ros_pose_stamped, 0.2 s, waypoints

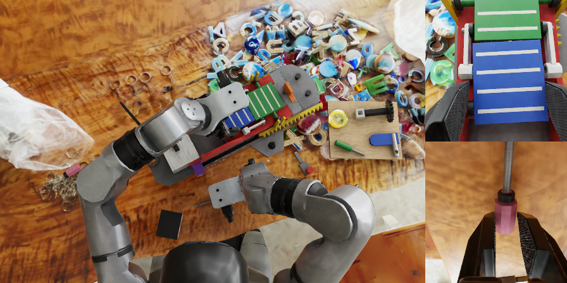R 204 -85 18, 2 -5 -100, 95 32 0, 17. L 343 -32 113, 29 -52 -81, -89 -46 -2, 61. Camera 117 -2 846, 23 1 -97, 4 -100 0
right_pose: {position: {x: 0.2038, y: -0.0849, z: 0.0183}, orientation: {x: 0.581, y: 0.813, z: -0.015, w: 0.026}}
right_gripper: {position: 0.0173}
left_pose: {position: {x: 0.3428, y: -0.0315, z: 0.1131}, orientation: {x: 0.810, y: -0.497, z: 0.270, w: 0.153}}
left_gripper: {position: 0.0611}

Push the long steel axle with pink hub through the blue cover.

right_pose: {position: {x: 0.2045, y: -0.0846, z: 0.0184}, orientation: {x: 0.579, y: 0.815, z: -0.015, w: 0.026}}
right_gripper: {position: 0.0000}
left_pose: {position: {x: 0.3432, y: -0.0312, z: 0.1130}, orientation: {x: 0.810, y: -0.497, z: 0.270, w: 0.153}}
left_gripper: {position: 0.0689}
